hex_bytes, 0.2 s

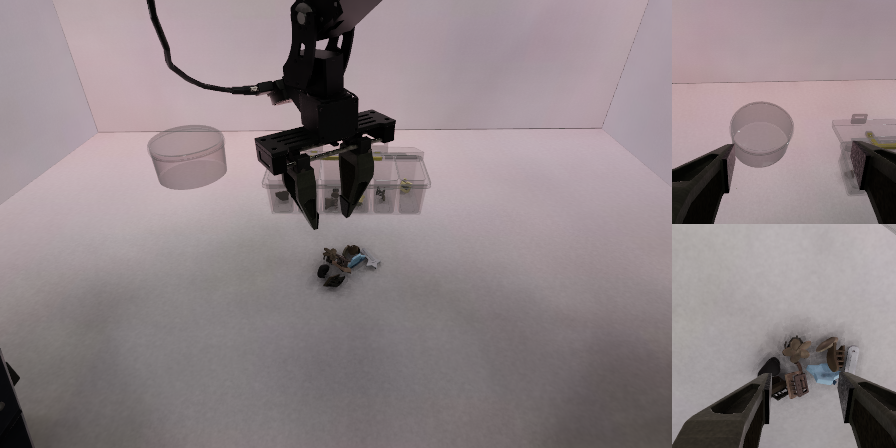R -7 258 386, 2 100 -2, 85 -1 53, 38. L -254 1 373, 13 42 90, 99 -10 -10, 69. Camera 337, -1 59 81, 100 1 0

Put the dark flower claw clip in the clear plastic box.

7B07E58027FE80588F715800800800800800800000
